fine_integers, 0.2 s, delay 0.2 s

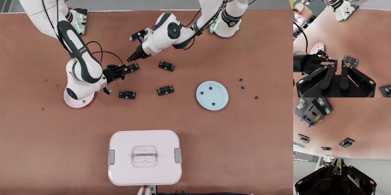R 347 -122 114, -64 58 -49, -61 -78 -13, 16. L 316 -88 148, -11 -60 -79, -70 61 -37, 18. Camera 869 28 1034, -35 -3 -94, -1 100 -2
34664,-12164,11432,-22941,6859,12576,1636,31592,-8799,14782,9737,-25061,7827,1783

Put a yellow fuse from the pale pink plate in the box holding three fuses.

33692,-10973,11288,-22045,8241,14309,0,31593,-8807,14769,9742,-25054,7817,1750
